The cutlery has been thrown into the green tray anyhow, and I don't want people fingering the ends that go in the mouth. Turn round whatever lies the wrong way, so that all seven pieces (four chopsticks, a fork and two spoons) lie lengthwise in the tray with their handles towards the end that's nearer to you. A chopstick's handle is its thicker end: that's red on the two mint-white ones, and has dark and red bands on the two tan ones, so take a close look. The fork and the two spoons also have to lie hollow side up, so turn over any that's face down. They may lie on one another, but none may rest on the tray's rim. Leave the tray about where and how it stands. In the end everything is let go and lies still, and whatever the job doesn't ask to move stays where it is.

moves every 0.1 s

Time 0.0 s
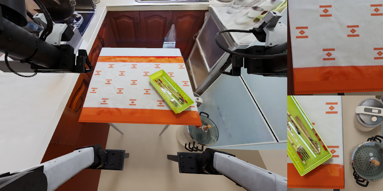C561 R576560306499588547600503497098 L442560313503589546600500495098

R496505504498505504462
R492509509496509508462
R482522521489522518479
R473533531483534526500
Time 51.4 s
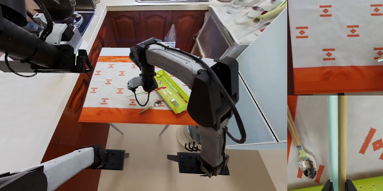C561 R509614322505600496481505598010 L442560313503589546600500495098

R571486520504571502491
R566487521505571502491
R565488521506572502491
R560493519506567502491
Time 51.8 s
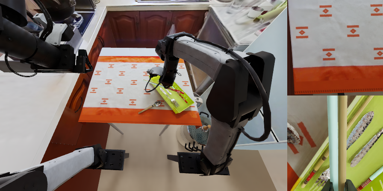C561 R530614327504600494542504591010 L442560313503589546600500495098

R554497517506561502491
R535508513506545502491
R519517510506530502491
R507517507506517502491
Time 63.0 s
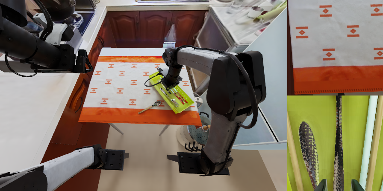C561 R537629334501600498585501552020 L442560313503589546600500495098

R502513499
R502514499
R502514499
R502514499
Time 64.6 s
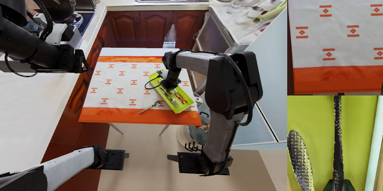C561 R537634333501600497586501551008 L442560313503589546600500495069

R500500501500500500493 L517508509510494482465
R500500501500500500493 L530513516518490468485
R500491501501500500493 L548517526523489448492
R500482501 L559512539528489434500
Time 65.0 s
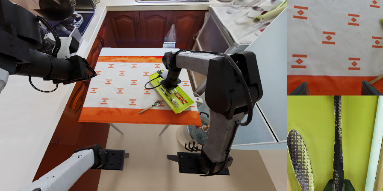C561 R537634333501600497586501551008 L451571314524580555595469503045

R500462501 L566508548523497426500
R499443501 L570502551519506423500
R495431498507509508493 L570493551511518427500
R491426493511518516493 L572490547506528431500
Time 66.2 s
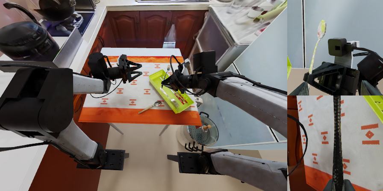C561 R521598324427555542556582489008 L498587336598502518501400505045

R459447501507488560493 L523488492505502499500
R462451496507481554493 L524492493503500499500
R469459492507479543493 L523494494
R475464488508479533493 L522494494503498500500
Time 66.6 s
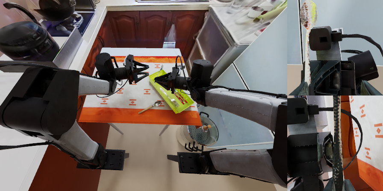C561 R513594326409520536516598487008 L506587333599501514501400504045

R482465486510482523493 L521493495503498500500
R490466487512487514493 L521492496503497500500
R494469488513492508493 L516494497503497500500
R496477490512495505493 L511495498502497500500
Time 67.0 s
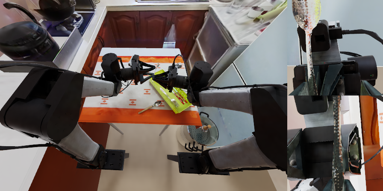C561 R510589325404505528502599490008 L513586332599501514501400503045

R496484491510496503493 L505496499502498500500
R497488492509497502493 L502496500502498499500
R497491493508498501493 L500496499502498499500
R497492494507498501493 L500496499
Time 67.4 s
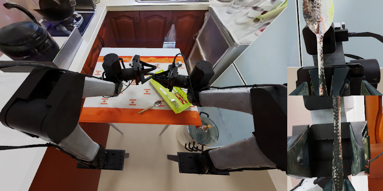C561 R510587325404503527501600491008 L513586332599501515501400504045

R497493494507498501493 L500496499
R497493494507498501493 L500495499
R497493494507498501493 L500495499
R497493494507498501493 L500495499
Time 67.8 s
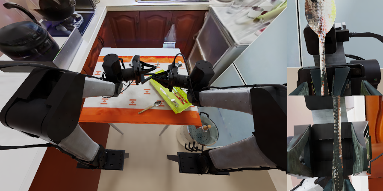C561 R510587325404503527501600491008 L513586332599501515501400504045

R497493494507498501493 L500495499
R497493494507499500493 L500496499
R498494494507499500493 L501496499
R498494494507499500493 L501496499
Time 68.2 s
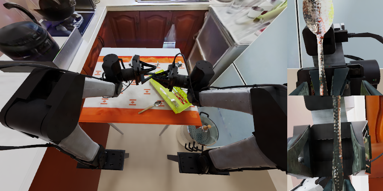C561 R510587325404503527501600491008 L513586332599501516500400503045

R498494494507499500493 L501497499
R498494494507499500493 L500497499
R497494494507499500493 L500497499
R497493495507499501493 L500497499
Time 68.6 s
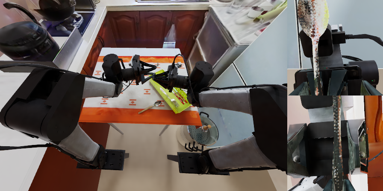C561 R510587324404503526501600492008 L513585332599501516500400502045

R498491497507499501493 L500498499
R499491498507499501493 L500498499
R500492498505499501493
R500493498505500500493
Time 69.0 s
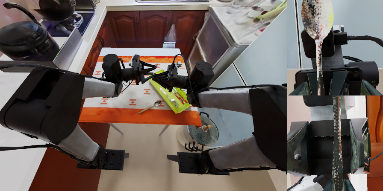C561 R509587324403502526501600494008 L513585332599501516500400502045

R500494498504500500493
R500494498504500500493
R500494498504500500493
R500494498504500501493
R500494498504500501493
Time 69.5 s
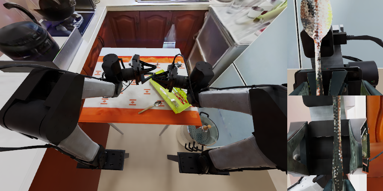C561 R509587324403502526501600495008 L513585332599500516500400502045

R500494499504500501493
R500494499503500500493
R500494499503500500493
R500494499503500500493
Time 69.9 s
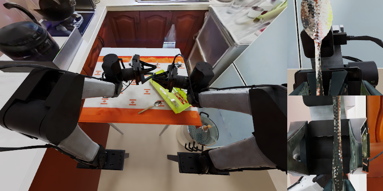C561 R509587324403502526501600495008 L513585332599500516500400502045

R500494499503500501493
R500493499503500501493
R500493499503500501493 L499506500500500500492
R500493499503500500493 L499512500500500500492
R500494499503500500493 L499512501500500500495
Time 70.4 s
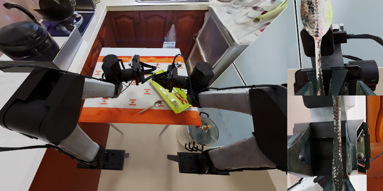C561 R509587324403502526501600494008 L513585331599500516500400500037

R500493499503500501493 L499511502
R500493499504500501493 L499511503
R500493499504500501493 L499511503
R500493499504500501493 L500512503497500501500
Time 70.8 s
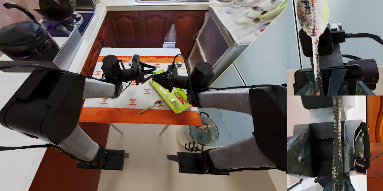C561 R509587324403502526501600495008 L513585331599499516499400499036

R500493499503500500493 L499512503497500501500
R500494499503500500493 L499512503497500501500
R500494499503500500493 L499512503497500501500
R500493499504500501493 L499512503497500501500
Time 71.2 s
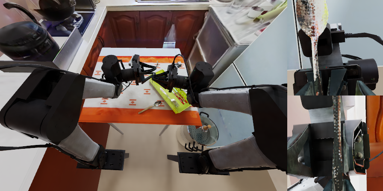C561 R509587324403502526501600494008 L513585331599499516499400499036

R500493499504500501493 L500512503497500501500
R500493499504500501493 L500511502
R500494499503500501493 L500507501
R500494499503500500493 L499504501
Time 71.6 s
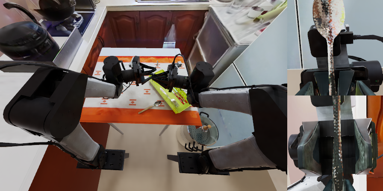C561 R509586324403502526501600496008 L513587332599500516500400501036

R500495499 L500503501
R500495499 L500503500
R500495499 L500503500
R500495499 L499503501
R500495499 L499503501
R500495499 L500503500
R500495499 L500503500
R500497499 L500503500
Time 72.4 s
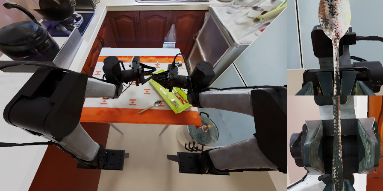C561 R509585323403501526501600497008 L513587332599500516500400501036

R499498500 L499503501
L500503501
L500503500
L500503500
L500503501499500501464
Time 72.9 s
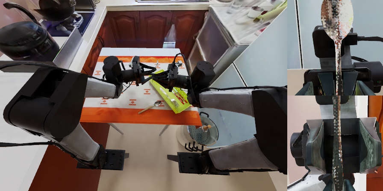C561 R509585323403501526501600497008 L513587332599500516500400501025

L499503501499500501464
L500503501499500501487
R500497501 L499505500499500501495
R500497501 L500505500499500501495
R500497501 L499505500499500501495
R500497501 L500505500
R500497501 L499505500
R500497501 L500505500
R500497501 L499505501
R500497501 L500505500
R500497501 L499505501
R500497501 L500505500
R500497501 L499505500
R500497501 L500505500
R500497501 L500505500
R500498501 L500505500
R500498501 L499506501
R500498501 L499506501
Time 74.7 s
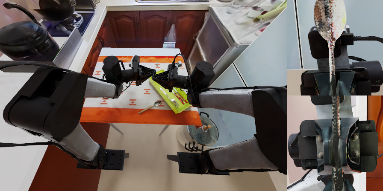C561 R509586323403502526501600496008 L513586332599500516500400500006

R500498501 L500506500
R500498501 L500506500
R500498501 L500506500
R500498501 L500506500
R500498501 L500506500
L500506500
L499506500
L500506500
R500498501501500501521 L500506500
R500498501501500501521 L500505500
R500499500500500501516 L500505500
R500506499497500500500 L500504500
